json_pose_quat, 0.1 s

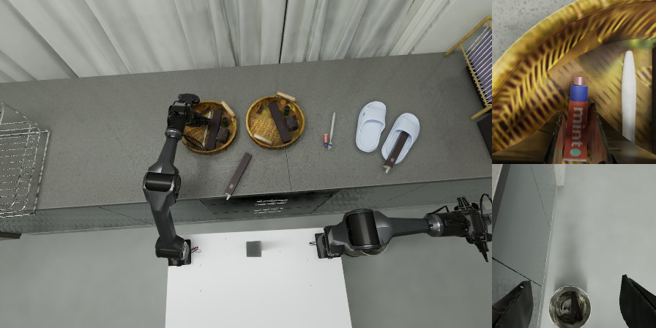R 22 -678 173, 7 -67 -74, -99 -10 0, 60. L 517 202 29, 42 -9 -90, -20 -98 0, 13. Camera -43 -8 1017, 33 2 -94, -5 -100 -3
{"right": {"position": [0.022, -0.678, 0.173], "rotation": [0.242, 0.692, -0.625, 0.267], "gripper": 0.060}, "left": {"position": [0.517, 0.202, 0.029], "rotation": [0.024, 0.971, -0.098, 0.217], "gripper": 0.013}}

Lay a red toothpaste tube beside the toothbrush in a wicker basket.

{"right": {"position": [0.022, -0.678, 0.174]}, "left": {"position": [0.517, 0.205, 0.025], "rotation": [0.023, 0.972, -0.093, 0.213], "gripper": 0.007}}
